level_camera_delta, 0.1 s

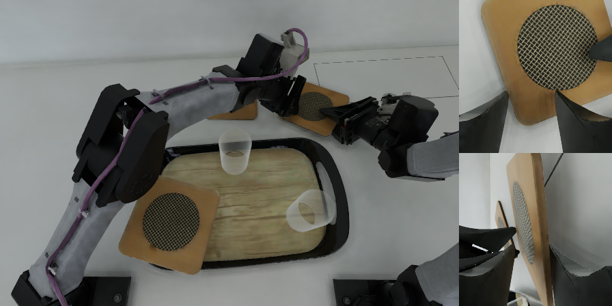R 252 549 347, -39 44 81, 31 89 -33, 37. L 157 549 380, 75 59 32, 58 -33 -75, 51. Camera 576, -1 92 40, 100 1 0

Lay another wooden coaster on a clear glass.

R498490500502497506501 L494502506501498501499
